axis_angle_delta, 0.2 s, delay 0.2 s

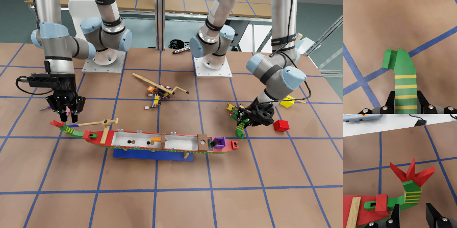R 552 -339 190, 70 0 -71, -7 -100 -7, 37. L 503 427 61, 14 -15 -98, -47 -88 7, 29. Camera 816 17 706, -50 7 -86, 2 100 6

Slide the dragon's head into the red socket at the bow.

right position: 0.0 0.0 0.0; gripper: 3.7
left position: 0.1 0.1 0.3; rotation: 0.17 -0.90 -0.40 0.3; gripper: 0.0
